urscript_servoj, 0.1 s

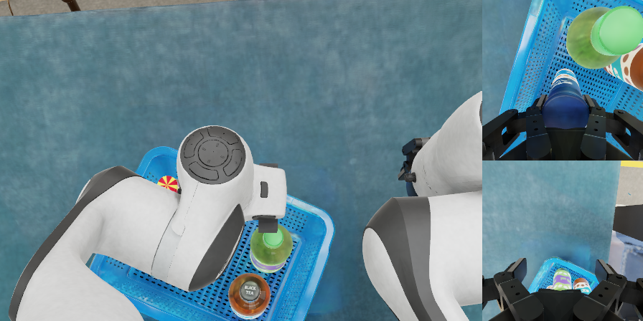R joints 5 -29 2 -147 1 117 48, 379 -201 305, 0 0 -100, -100 -7 0, 85. L joints -12 -4 -15 -147 -2 143 22, 401 54 155, 0 0 -100, -100 4 0, 44. Camera 206 28 1081, 30 0 -95, -2 -100 0
servoj([0.0857, -0.5142, 0.0426, -2.5624, 0.0230, 2.0456, 0.8295]) # right
rq_move(0) # right
servoj([-0.2083, -0.0676, -0.2547, -2.5598, -0.0270, 2.4938, 0.3855]) # left
rq_move(123) # left

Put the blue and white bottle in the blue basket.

rq_move(46) # left
